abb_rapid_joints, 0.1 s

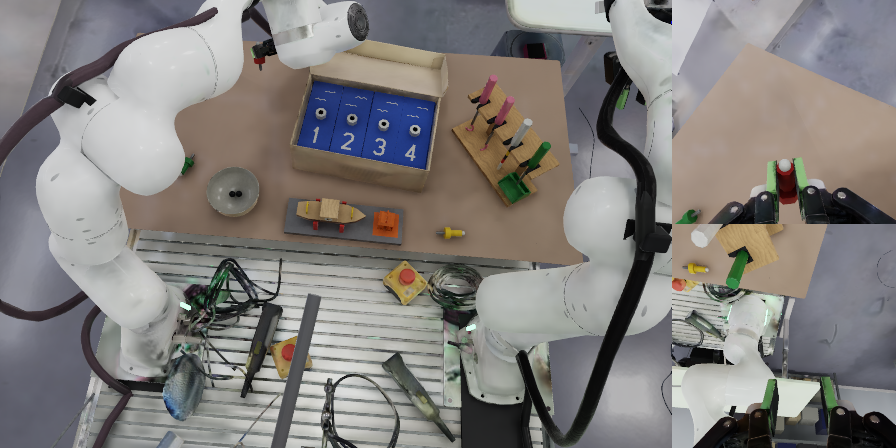R joints 4 -12 -12 -98 -14 60 -25, 345 -523 392, -47 -12 -87, 28 -96 -2, 41. L joints -38 14 0 -104 49 100 -92, 570 204 180, 31 67 -67, 68 -65 -34, 14. Camera -248 -25 1162, 37 1 -93, 8 -100 1
T_ROB_R: MoveAbsJ [3.6,-12.3,-11.8,-98.0,-13.6,60.1,-25.5], vmax, fine, tool0;
T_ROB_R: g_MoveTo 40.9;
T_ROB_L: MoveAbsJ [-37.6,14.2,0.3,-104.1,49.1,100.4,-91.8], vmax, fine, tool0;
T_ROB_L: g_MoveTo 14.1;

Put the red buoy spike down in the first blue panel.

T_ROB_R: g_MoveTo 40.2;
T_ROB_L: MoveAbsJ [-44.0,9.0,0.0,-114.7,61.5,105.5,-104.1], vmax, fine, tool0;
T_ROB_L: g_MoveTo 0.2;
